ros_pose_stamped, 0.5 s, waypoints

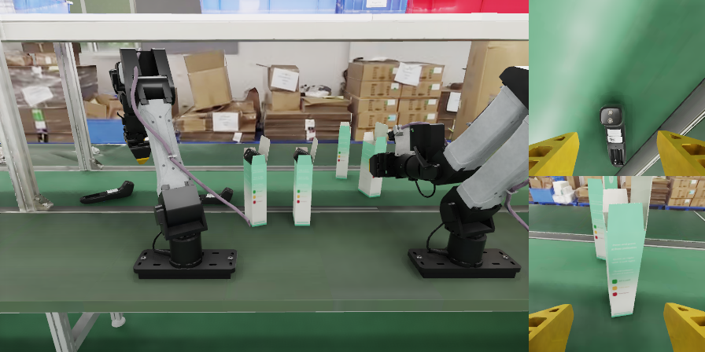R 301 -221 130, 96 12 -25, 13 -99 3, 70. L 398 501 120, 9 5 -99, -86 -49 -10, 58. Camera -581 126 420, 94 0 -35, 0 -100 0
right_pose: {position: {x: 0.3005, y: -0.2208, z: 0.1303}, orientation: {x: -0.788, y: -0.059, z: -0.613, w: 0.027}}
right_gripper: {position: 0.0696}
left_pose: {position: {x: 0.3976, y: 0.5006, z: 0.1198}, orientation: {x: -0.864, y: 0.501, z: -0.027, w: 0.042}}
left_gripper: {position: 0.0575}

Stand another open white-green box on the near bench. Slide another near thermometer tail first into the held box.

right_pose: {position: {x: 0.3287, y: -0.2281, z: 0.1375}, orientation: {x: -0.756, y: -0.111, z: -0.639, w: 0.088}}
right_gripper: {position: 0.0700}
left_pose: {position: {x: 0.3966, y: 0.5309, z: 0.0899}, orientation: {x: -0.849, y: 0.519, z: 0.083, w: 0.058}}
